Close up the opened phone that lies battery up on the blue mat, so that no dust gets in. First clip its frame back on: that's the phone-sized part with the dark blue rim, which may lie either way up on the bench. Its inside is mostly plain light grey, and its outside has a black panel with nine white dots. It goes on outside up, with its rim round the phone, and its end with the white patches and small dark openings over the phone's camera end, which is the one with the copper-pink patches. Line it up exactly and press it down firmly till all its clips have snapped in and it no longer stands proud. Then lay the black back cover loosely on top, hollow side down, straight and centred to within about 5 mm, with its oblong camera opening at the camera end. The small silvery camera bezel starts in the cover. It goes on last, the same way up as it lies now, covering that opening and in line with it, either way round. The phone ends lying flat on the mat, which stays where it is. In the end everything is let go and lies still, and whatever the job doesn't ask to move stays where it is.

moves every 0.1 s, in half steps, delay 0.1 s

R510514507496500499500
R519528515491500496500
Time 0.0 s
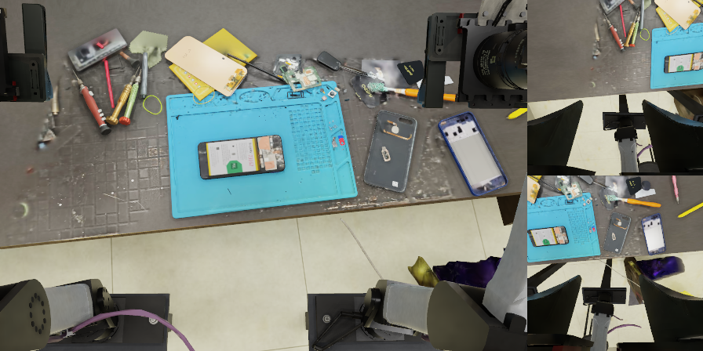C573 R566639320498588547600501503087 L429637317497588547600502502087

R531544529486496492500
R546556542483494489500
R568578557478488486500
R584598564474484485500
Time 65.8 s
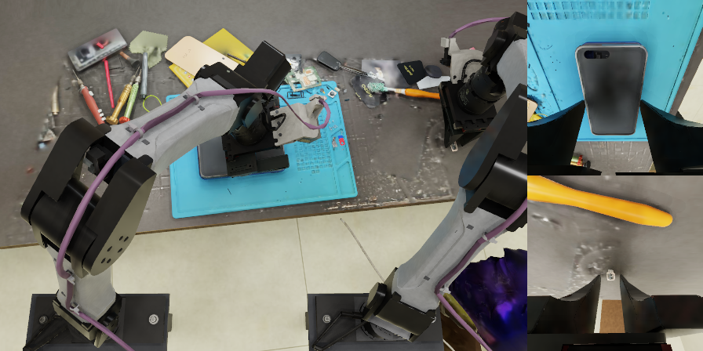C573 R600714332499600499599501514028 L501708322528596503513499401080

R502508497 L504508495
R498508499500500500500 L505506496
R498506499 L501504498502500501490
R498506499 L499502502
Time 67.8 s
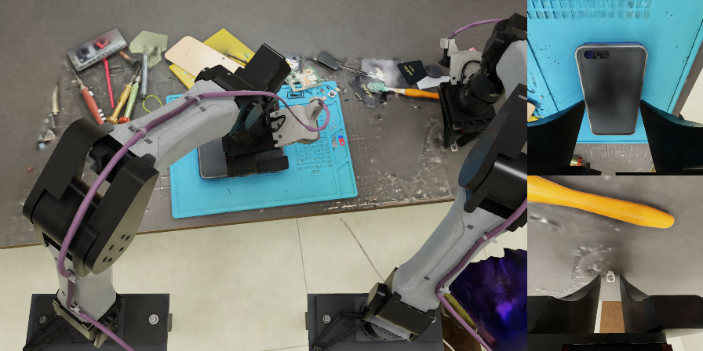C573 R600715332500600499599500514024 L501709322527596503513499401080

R497504498499500502489 L500500500500500500506
R494504498
R494504498
R495504496
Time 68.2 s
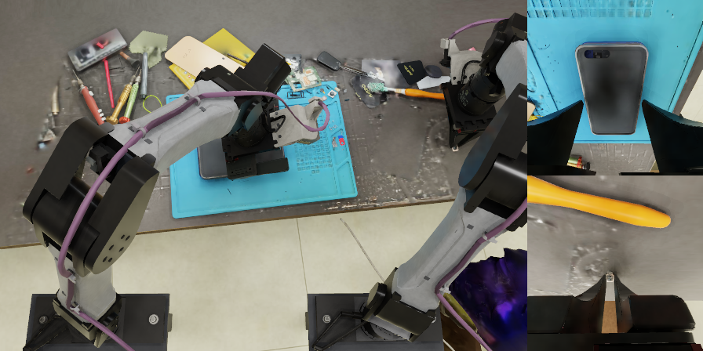C573 R601715332501600499599499514012 L500709322527596503513499401086

R495504496
R495504496
R495504496
R495504496
R495504496
R495504496
R494504498
R495504496
R496484509506498502500 L502490497500500497500
R497464520510498500500 L504480495499502494500
R499460522513498500500 L505476494500502493500
R499454524513498500500 L506472495502502491500
R499440524513502500500 L503462500505500494500
R501428526514504498500 L499454504511500496500
R495414534517504498500 L503432520517498491500
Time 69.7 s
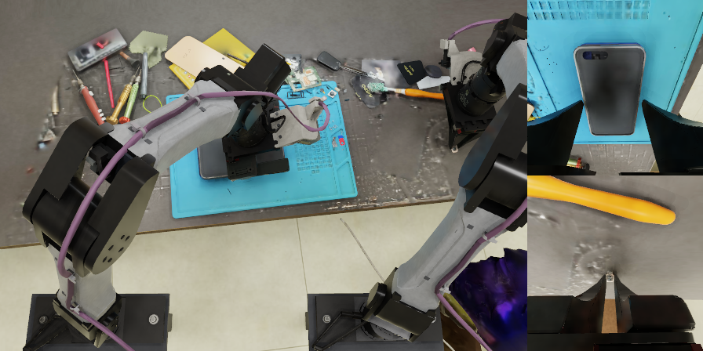C573 R600714331500600498599501514012 L501709322528596503513499401086

R485404536518502496500 L507414533523496487500
R455404546520502497500 L500412536520492487500
R428410555520502497500 L492414537518488489500
R387424559518502499500 L470406545516476489500
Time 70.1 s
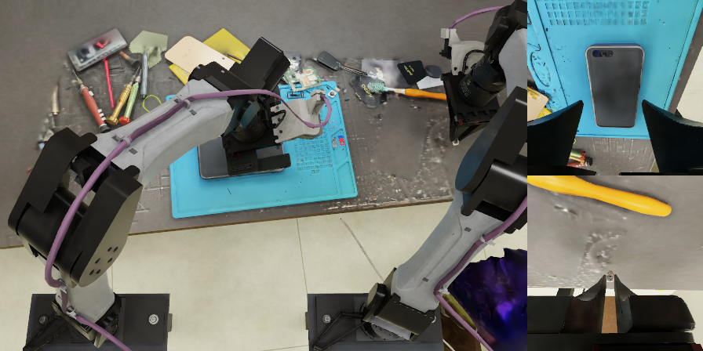C573 R596707333500600498599501515012 L502703323531595507513503401086

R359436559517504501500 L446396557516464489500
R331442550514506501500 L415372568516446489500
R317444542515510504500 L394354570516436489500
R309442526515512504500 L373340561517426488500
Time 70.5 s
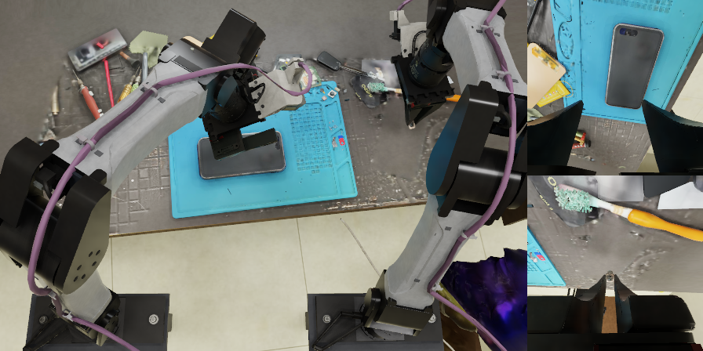C573 R572704339500600498598501520011 L492692329530594514531504405086

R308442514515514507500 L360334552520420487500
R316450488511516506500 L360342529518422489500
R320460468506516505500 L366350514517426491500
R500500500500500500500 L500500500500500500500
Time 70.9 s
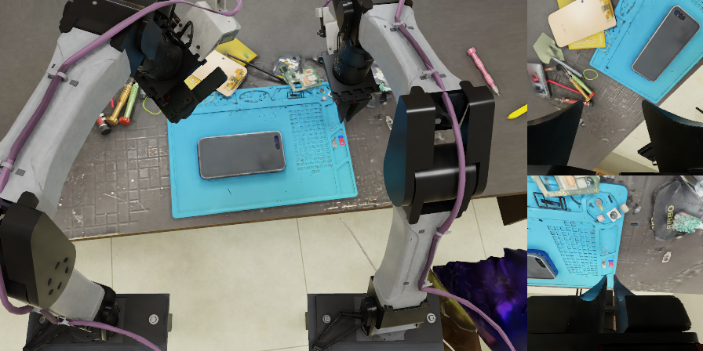C573 R541703338500600497598501521009 L470672335525593528566505425086

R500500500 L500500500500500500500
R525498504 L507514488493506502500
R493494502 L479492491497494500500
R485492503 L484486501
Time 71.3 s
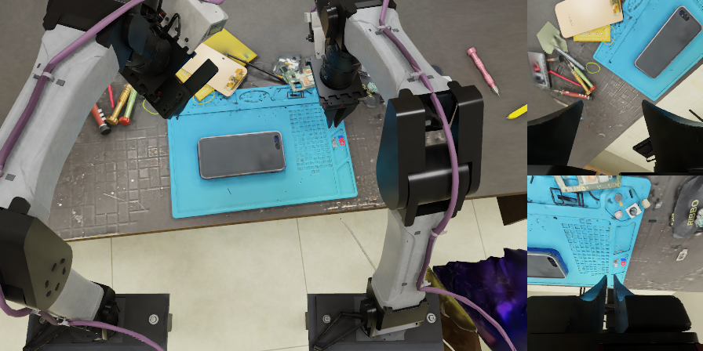C573 R539704336500600495598501520009 L469671335524593528568505427086

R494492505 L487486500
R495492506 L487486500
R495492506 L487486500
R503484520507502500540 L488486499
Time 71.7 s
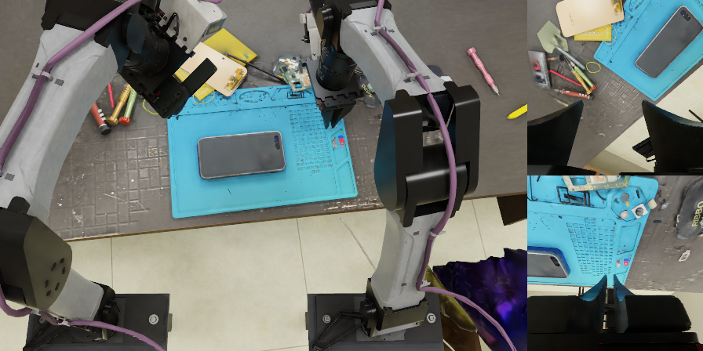C573 R538704336500600495598501521009 L468671335524593528568505427086

R510478533512502501540 L488486499
R534478541512498501540 L491486498
R555478547513494500539 L493486500
R590482551513490500531 L493486500
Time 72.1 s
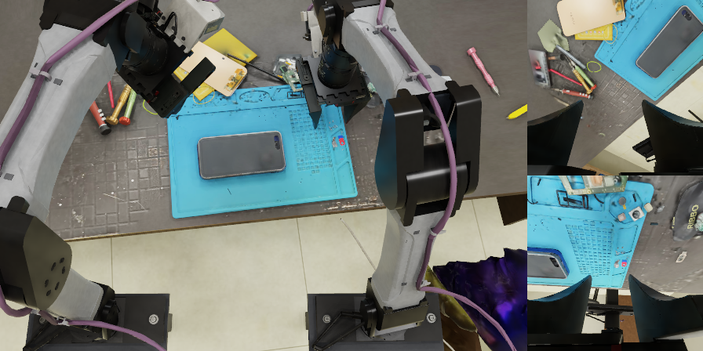C573 R540703338500600496598501522065 L468671335524593528569505427086

R610486551511486498513 L494486498
R619492548512484497500 L496486499
R620496547512480497500 L496486499
R596504526508480496500 L496486499
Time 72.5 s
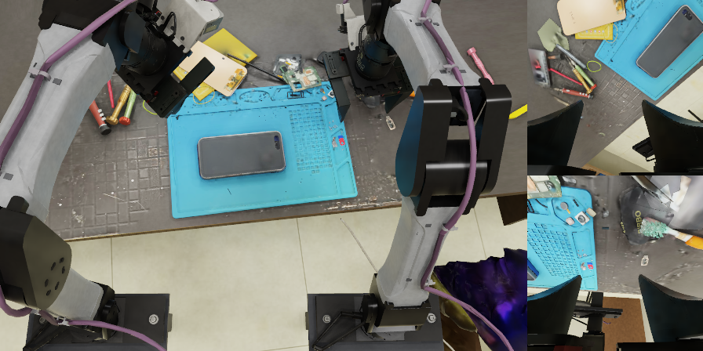C573 R557704342499600498597502524086 L467671335524593528569504428086

R576514510502482497500 L496486499
R546512505502486497500 L496486499
R527512501501490498500 L497486500
R516504502501494498500 L497486500
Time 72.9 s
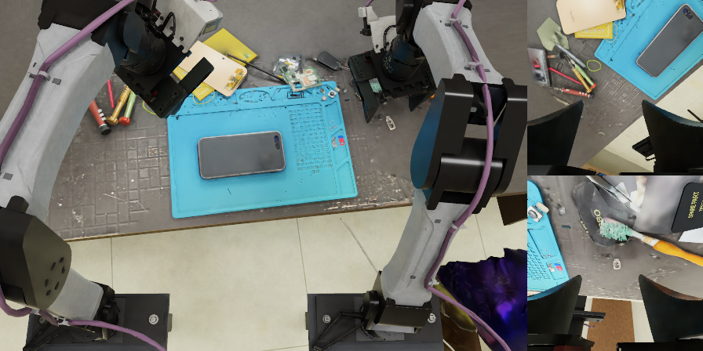C573 R567707343499600499595501530086 L467671335524593528569504428086

R511498506 L499486502
R507496508 L499490502
R504494508502498497500 L500490503
R504494508 L500490503
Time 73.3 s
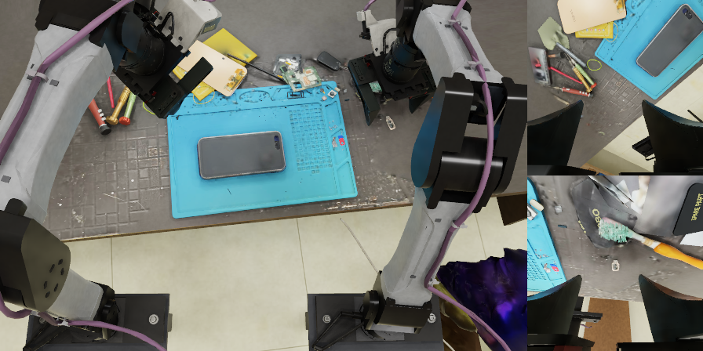C573 R568708343499600498595502532086 L467671335524593528569504428086

R504492508 L500490503
R504492508 L500490503
R504492508 L500490503
R504492508 L500490503
R504492508 L500490503
R504492508 L500492503
R504492508 L500496503
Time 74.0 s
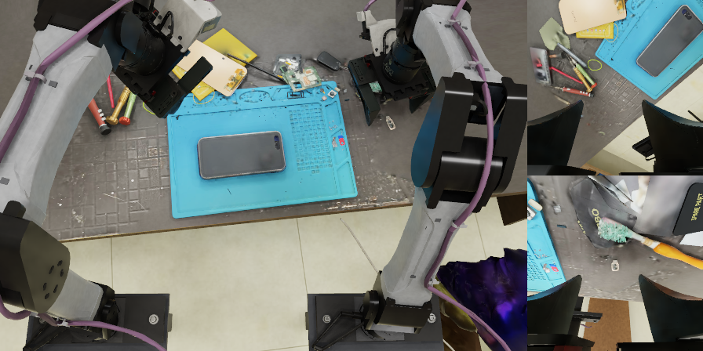C573 R568709343499600498595501533086 L467670335524593529569505428086

R504492508
R502494507
R501494508
R501494508
R501494508
R501494508
R501494508
R501494508
R501494506
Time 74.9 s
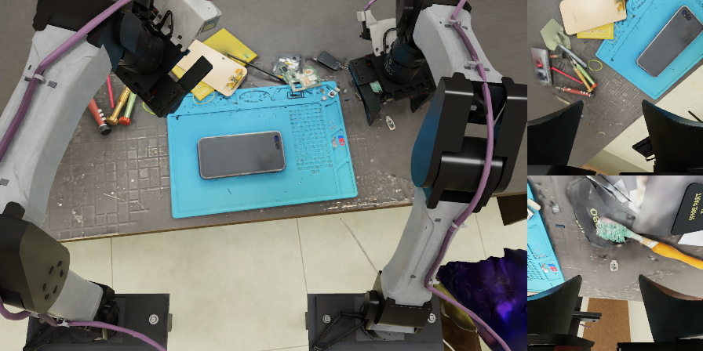C573 R568708343500600498594501533086 L467670335524593529569505428086

R499496504
R500496503
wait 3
R505486504506500499460 L490490500501496498500
R509476504510502500460 L480480500503492500500
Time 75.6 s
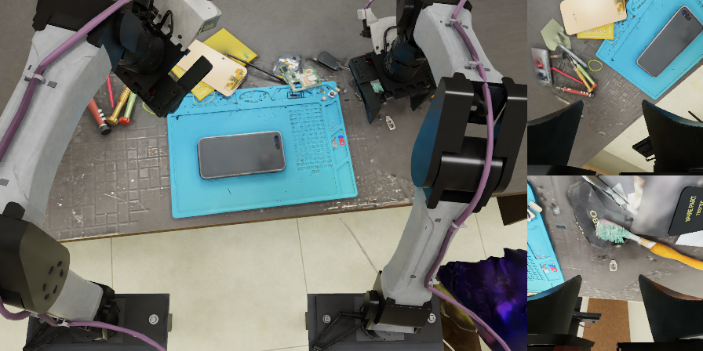C573 R568708344500600499594500533078 L467669335524592530569505428086

R509480502508502499460 L468470499503486500500
R511482496506502499479 L464464495501482498500
R511500488500500500487 L459464494501478498500
R512518484497500500500 L460468492501476498500
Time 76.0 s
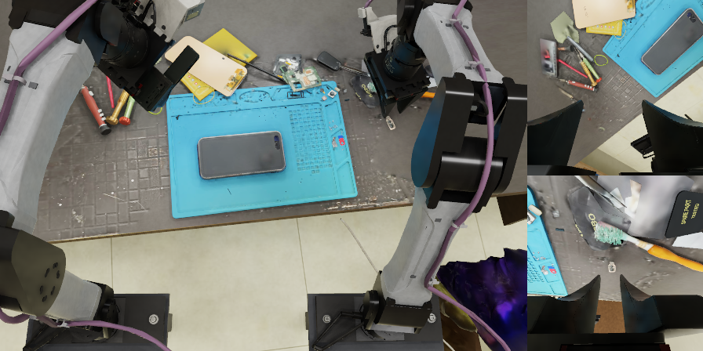C573 R569708345500600501594500533028 L462665335522592533575506434086

R509526482 L470478493501482498500
R507532478494502501500 L482486494500488500500
R506532479494502501500 L491494496498494499500
R506532479493502500500 L495500496
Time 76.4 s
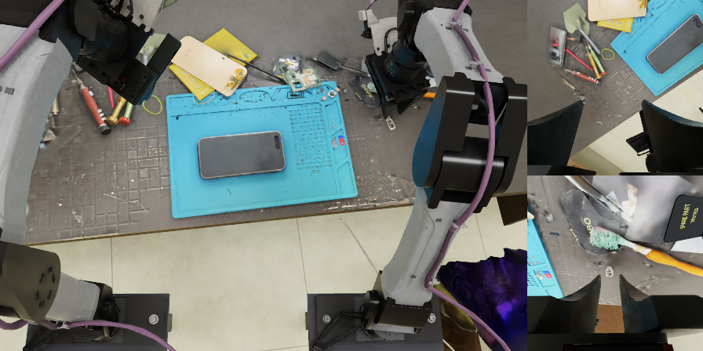C573 R569711345500600503594499534028 L457660335520591536580506441086

R504532478492502501500 L498502496
R503532477492502501500 L499504494
R503528477492502501500 L501504496
R504522478492502501500 L501504496
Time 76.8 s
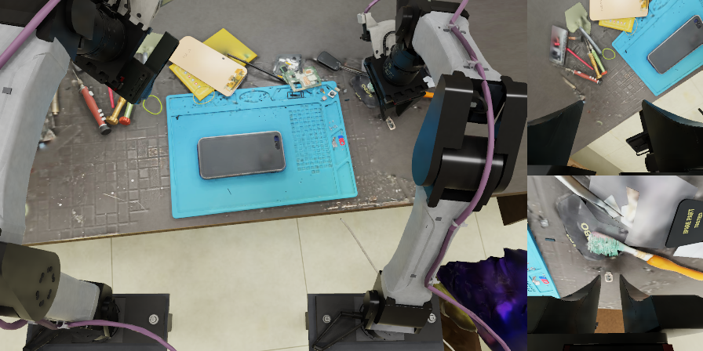C573 R570713345501600503594499534028 L457660335520591537581506441086

R499516482493500502500 L501504496
R495510486494498501500 L501504496
R495510486494498501500 L499504494
R495510486 L501504496
R498508486 L501504496
R498510486 L501502496
R498510486 L501504496
R498508486 L501502496
R498508486 L500502497
R498508486
R498510486
R498510486
R500508487
R500508487
R498508486
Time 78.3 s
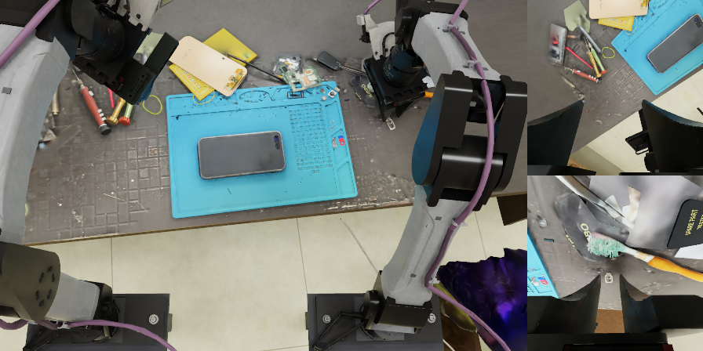C573 R570713345501600502594499534028 L457660334520591536581505442086

R497508488
R497508488
R500508487
R500510487
R500508487
R498508486
R498508486
R497508488
R498508486
R500508487
R500508487
R498508486
R503516477492502501500
R507522465486504502500
R505522464486504502500
R505518466489504502500
R505516466489504502500
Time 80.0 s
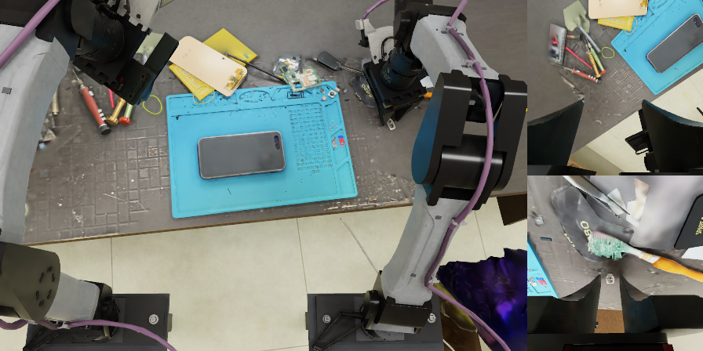C573 R570715344500600500594500534028 L457660334520591536581505442086

R506516459486502502500
R506520462486502502500
R507524468489502502500
R507526468489504502500
R507528465489504502500
R507528465489504502500
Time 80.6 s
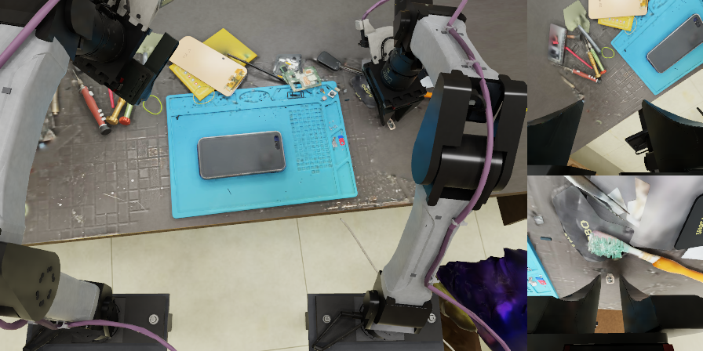C573 R570715344500600500594500535027 L457660334520591536581505442086

R505530464486504502500
R501522473489502502500
R495514481490500503500
R496514479489500502500
R496514482492500501500
R498514483492500501500
R498514483492500501500
R498514483492500501500
R498514483492500501500
R498514483492500501500
R498514483492500501500
R498514483492500501482
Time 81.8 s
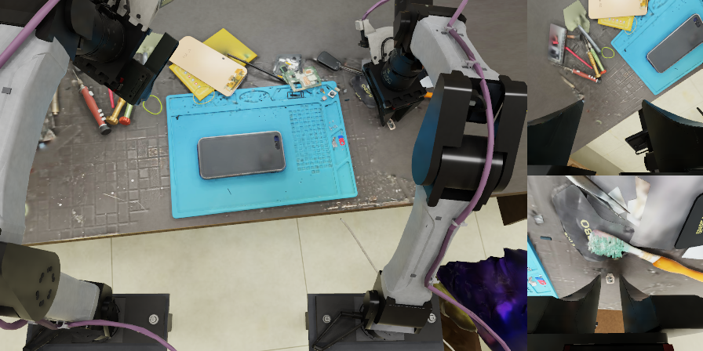C573 R570715343500600500594499535027 L457660334520591536581505442086

R498514483492500501482
R497514485493502502490
R494514485492502504500
R494514485492502504500
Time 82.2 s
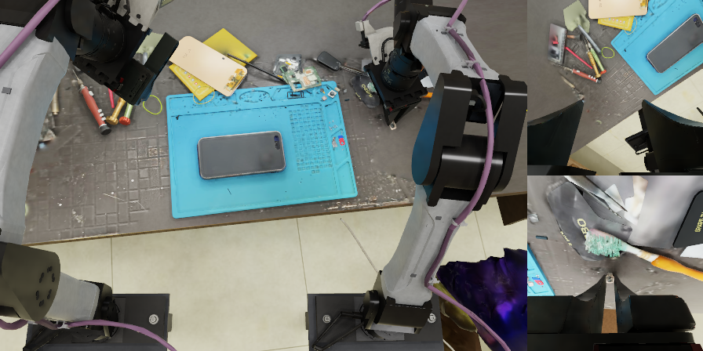C573 R570715343502600500594498535012 L457660334520591536581505442086

R494514485492502504500
R494514488495502504500
R494514488495502504500
R493514487495502504500
R493514487495502504500
R494514485495502504500
R494514485492502504500
R494514485492502504500
R493514487495502504500
R492502491498504503500
R490488493501504506500
R490484493501506506500
R489480494501506506500
R490468500504504505500
R492454504506504505500
R482438511509506504500
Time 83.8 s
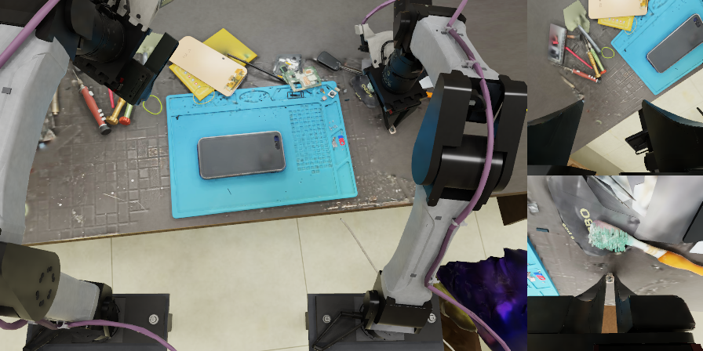C573 R570714340501600495594501535012 L457660334520591536581505442086

R473422519515506504500
R445416526518510503500
R415416526519512505500
R373426519519516505500
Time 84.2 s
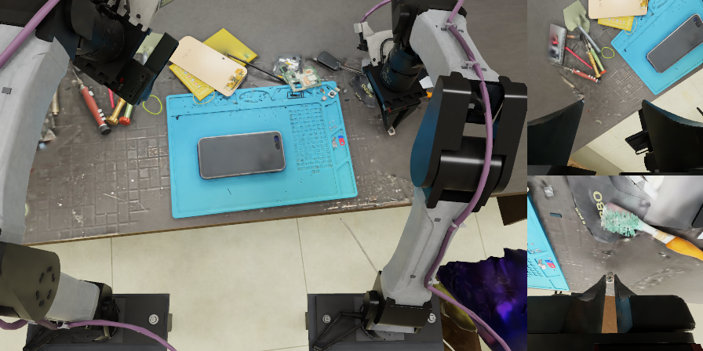C573 R566709339501600492594502533012 L457660334520591536581505442086

R344436509518522506500
R325444492515526507500
R316448480514532508500
R331456471513534510500
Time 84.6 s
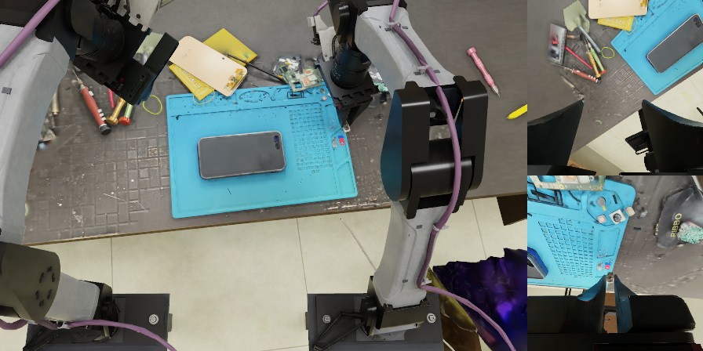C573 R542706337501600494595501530012 L457660334520591536581505442086

R349462468513534510500
R387484469508530509500
R416504471504528505500
R449506481502522504500
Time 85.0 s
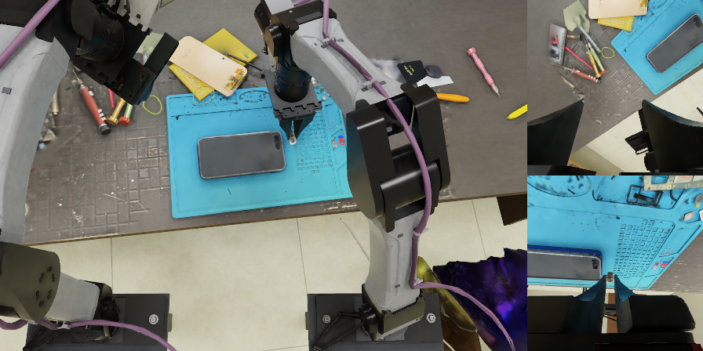C573 R520706330501600494598501522012 L457660334520591536581505442086

R469506491504518505500
R480504497504512505500
R487500497502508504500
R492496501503502502500
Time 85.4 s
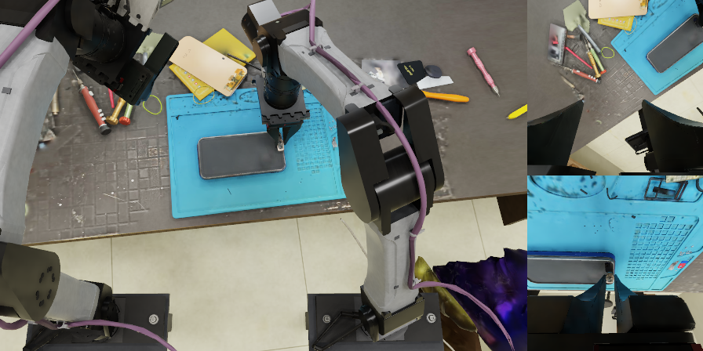C573 R516708329500600494599501515012 L457660334520591536581505442086

R495496504506498499500
R495496504
R495496504
R495496504
R496496505
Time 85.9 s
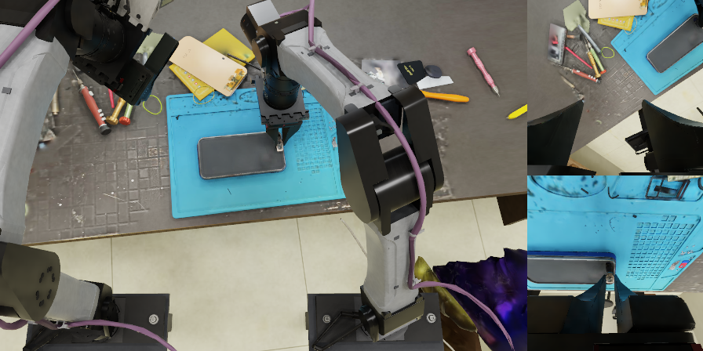C573 R516708329500600495599501515012 L457660334520591536581505442086

R499496502
R499494502
R499494502
R499492502
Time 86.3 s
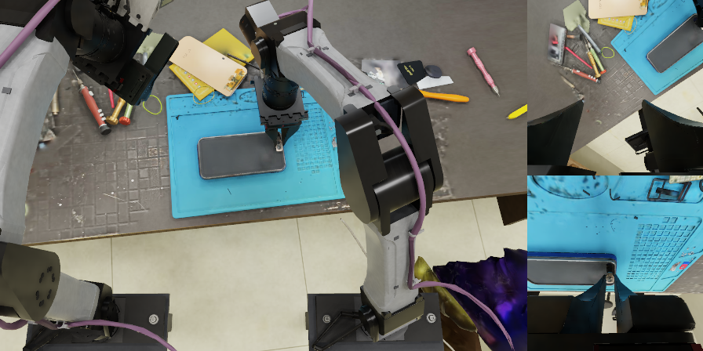C573 R516708329501600495599500516012 L457660334520591536581505442086

R499492502
R499492502
R498492503
R498492503
R499492504
R499492504
R499492504
R499492504
R499492504
R499492504
R498492503
R498494503
R499494502
R499492502
R500492500
R500492500
R500492500
R499496502
R499502502
hold
